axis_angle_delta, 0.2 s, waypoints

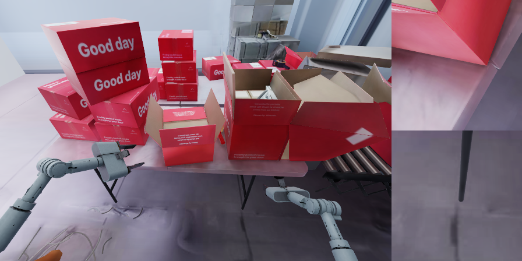R 619 -410 56, 69 0 -73, 1 -100 0, 88. L 652 279 281, 68 -48 -56, -73 -47 -49, 88. Base. Head 0 40. Camera 122 0 872, 77 0 -64, 0 -100 -1

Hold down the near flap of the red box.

right position: 0.0 0.0 0.0; rotation: 0.96 -0.15 -0.25 0.1
left position: 0.4 2.4 -1.1; rotation: 0.70 0.44 0.57 5.4
